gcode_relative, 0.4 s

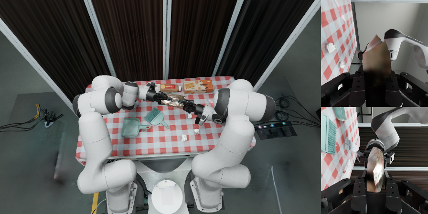R 472 -131 170, 44 90 0, 0 0 100, 29. L 492 -67 170, -35 -94 0, 1 0 100, 27. Camera -177 15 1236, 51 -1 -86, -4 -100 -1

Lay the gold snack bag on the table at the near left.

T1 G91 G1 X0.0 Y0.0 Z0.0 A0.0 B0.0 C0.0 S60.2
T2 G91 G1 X0.0 Y0.1 Z0.9 A0.0 B0.0 C0.0 S26.9
